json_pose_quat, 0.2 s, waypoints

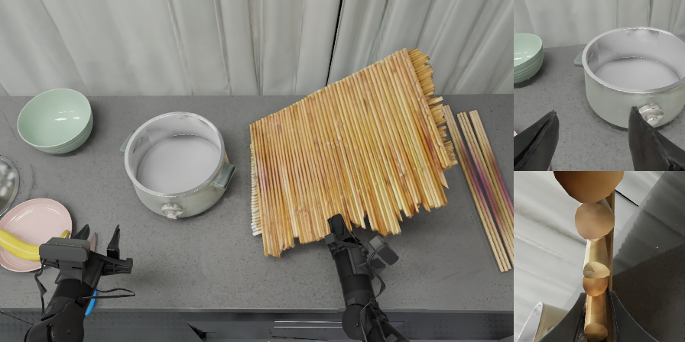R 357 -159 162, 98 11 -14, -6 -54 -84, 9. L 300 300 251, 91 -2 -40, -9 -99 -14, 51. Camera 1 -8 1011, 49 2 -87, 0 -100 -3
{"right": {"position": [0.357, -0.159, 0.162], "rotation": [0.349, -0.682, 0.326, -0.554], "gripper": 0.009}, "left": {"position": [0.300, 0.300, 0.251], "rotation": [0.036, -0.834, 0.076, -0.545], "gripper": 0.051}}

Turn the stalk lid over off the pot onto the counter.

{"right": {"position": [0.358, -0.172, 0.156], "rotation": [0.362, -0.672, 0.351, -0.542], "gripper": 0.000}, "left": {"position": [0.309, 0.327, 0.223], "rotation": [0.024, -0.853, 0.019, -0.521], "gripper": 0.050}}
